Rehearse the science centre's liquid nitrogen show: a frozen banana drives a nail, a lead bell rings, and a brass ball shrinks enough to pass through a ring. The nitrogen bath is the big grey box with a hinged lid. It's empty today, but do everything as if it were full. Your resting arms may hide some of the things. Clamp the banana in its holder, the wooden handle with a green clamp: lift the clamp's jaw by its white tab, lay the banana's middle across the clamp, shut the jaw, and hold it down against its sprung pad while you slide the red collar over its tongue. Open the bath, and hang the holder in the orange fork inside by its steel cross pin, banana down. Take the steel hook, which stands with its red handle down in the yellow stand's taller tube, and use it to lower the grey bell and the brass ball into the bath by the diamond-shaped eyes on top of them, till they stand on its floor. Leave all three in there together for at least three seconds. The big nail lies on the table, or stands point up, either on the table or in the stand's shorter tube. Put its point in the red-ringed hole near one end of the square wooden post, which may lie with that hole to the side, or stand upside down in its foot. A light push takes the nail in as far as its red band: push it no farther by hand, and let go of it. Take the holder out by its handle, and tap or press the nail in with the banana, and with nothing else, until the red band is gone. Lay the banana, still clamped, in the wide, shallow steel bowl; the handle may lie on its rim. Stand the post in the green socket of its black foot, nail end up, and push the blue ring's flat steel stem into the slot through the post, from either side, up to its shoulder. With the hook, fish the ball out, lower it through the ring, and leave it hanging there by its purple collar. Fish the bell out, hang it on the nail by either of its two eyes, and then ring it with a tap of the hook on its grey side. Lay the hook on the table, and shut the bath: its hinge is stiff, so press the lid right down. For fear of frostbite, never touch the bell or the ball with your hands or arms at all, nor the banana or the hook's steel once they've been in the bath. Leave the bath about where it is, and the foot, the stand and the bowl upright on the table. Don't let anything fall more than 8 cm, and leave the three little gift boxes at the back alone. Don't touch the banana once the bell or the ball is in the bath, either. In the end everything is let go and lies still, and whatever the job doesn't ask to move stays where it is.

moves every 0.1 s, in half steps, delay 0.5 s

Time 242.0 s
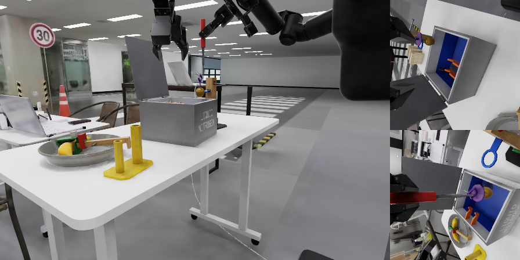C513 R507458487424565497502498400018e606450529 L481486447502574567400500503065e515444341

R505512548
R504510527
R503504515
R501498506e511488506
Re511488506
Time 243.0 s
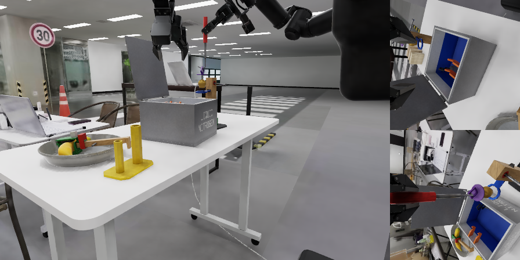C513 R509456510424564496505499400018e614445535 L481486447502574567400500503065e515444341

hold
hold
hold
hold
hold
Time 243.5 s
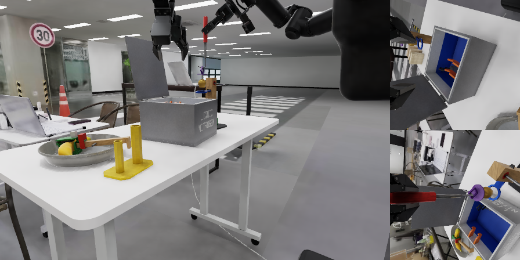C513 R508456510423564495505499400018e615445535 L481486447502574567400500503065e515444341

hold
R498508499
R497516500500498500490
R499530502
R499536502
R500546500
R500552500e519524505
R503556500e519526505
R503556500
R500548497
R497540495
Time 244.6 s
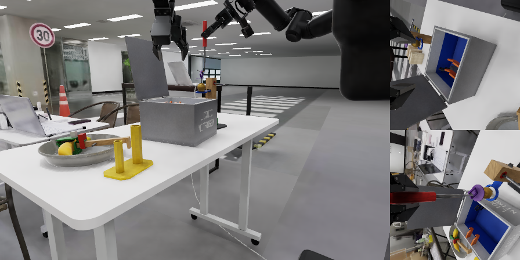C513 R508463510423564495506499400018e616449535 L481486447502574567400500503065e515444341

R497530495
R496526492
R498516493
R501510496
R501504498
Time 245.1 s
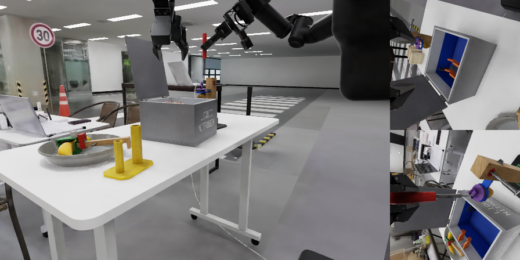C513 R507474510423564495506499400018e619454536 L481486447502574567400500503065e515444341

R500504500
hold
hold
hold
hold
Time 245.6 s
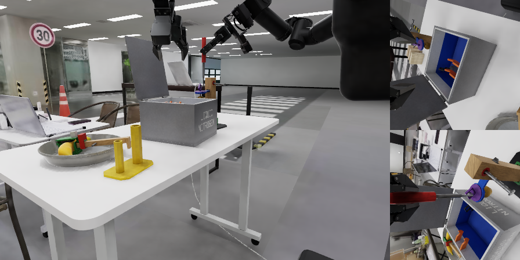C513 R507477508424564495506499400018e620456536 L481486447502574567400500503065e515444341

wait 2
R514508493
R526514488
R534508484
R536500485
R524470484
R512444482
R470422470
R437420461
R409454443
R398486439
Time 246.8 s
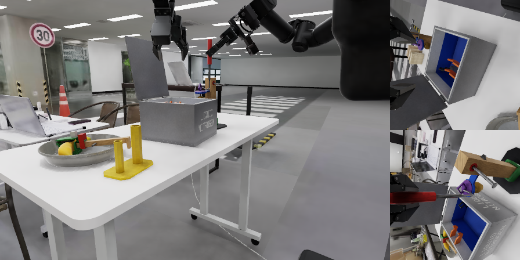C513 R515476504424565494506498400018e619455535 L481486447502574567400500503065e515444341

R412542440
R429578451
R459614471
R480624481
R494616492
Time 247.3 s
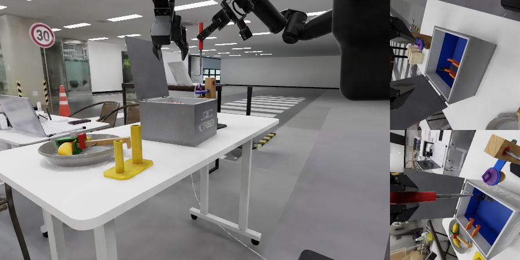C513 R496466492423564495506499400018e607452529 L481486447502574567400500503065e515444341

R501602493
R504576498
R504560498
R501530498
R503512500
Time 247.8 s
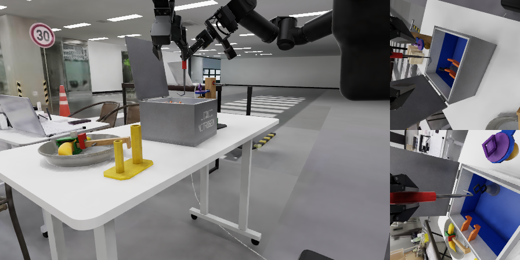C513 R487489487423564495506499400018e600459523 L481486447502574567400500503065e515444341

hold
hold
hold
hold
R486496507500502503490
